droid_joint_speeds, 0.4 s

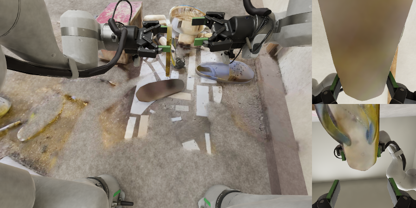R joints 11 7 -24 -126 80 78 49, 496 -69 369, -4 100 -3, -100 -4 2, 90. L joints -3 8 7 -131 -87 87 -38, 497 -3 337, -1 -100 0, 100 -1 3, 84. Camera 72 -2 700, 44 7 -90, 8 -100 -4

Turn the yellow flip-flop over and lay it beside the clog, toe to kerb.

[0.00, 0.01, 0.00, 0.01, 0.00, -0.01, 0.00, 0.00, 0.00, -0.01, 0.00, -0.01, 0.00, 0.00, 0.00, 0.52]
